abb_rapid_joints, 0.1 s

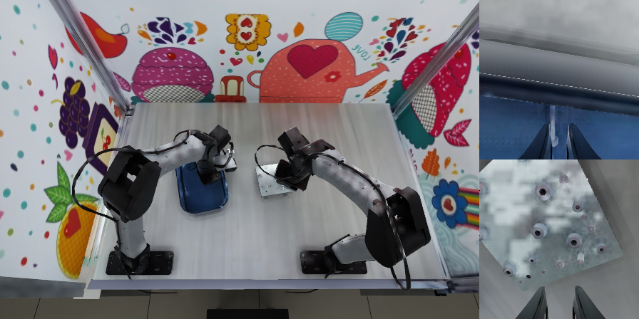R joints 27 86 57 -53 -9 50, 237 -150 92, 6 20 -98, -36 -91 -20, 20. L joints -35 111 74 -53 0 30, 280 99 30, -1 0 -100, -91 -41 1, 13. Camera -90 0 901, 46 -1 -89, 0 -100 1
T_ROB_R: MoveAbsJ [27.4,85.7,57.4,-53.4,-8.5,49.6], vmax, fine, tool0;
T_ROB_R: g_MoveTo 19.5;
T_ROB_L: MoveAbsJ [-35.4,111.4,73.6,-52.6,0.2,30.4], vmax, fine, tool0;
T_ROB_L: g_MoveTo 13.2;

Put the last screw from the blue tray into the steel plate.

T_ROB_R: g_MoveTo 19.7;
T_ROB_L: MoveAbsJ [-35.4,112.0,73.4,-51.7,-0.4,30.3], vmax, fine, tool0;
T_ROB_L: g_MoveTo 14.0;
